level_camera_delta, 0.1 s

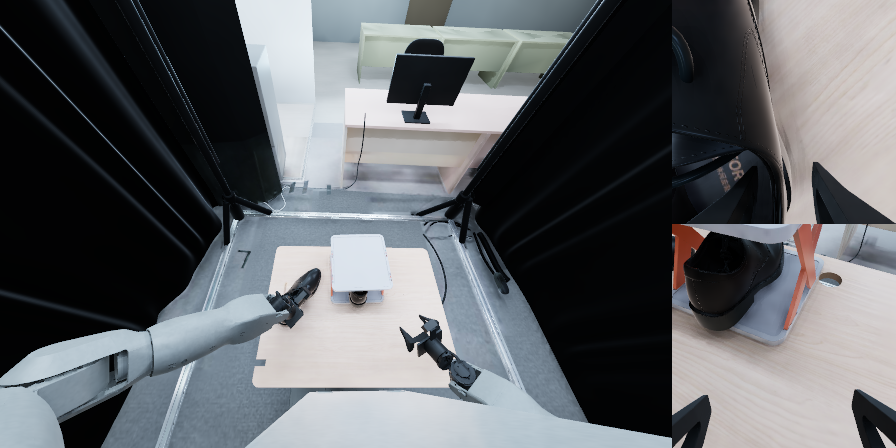R 310 851 160, -38 50 78, 89 -2 45, 88. L -138 926 208, 12 99 12, 72 -1 -69, 33. Base. Head 0 52. Camera 995, 3 81 58, 100 -3 0

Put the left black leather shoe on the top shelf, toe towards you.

R500500500500500500502 L500499502500499500467 B500500500
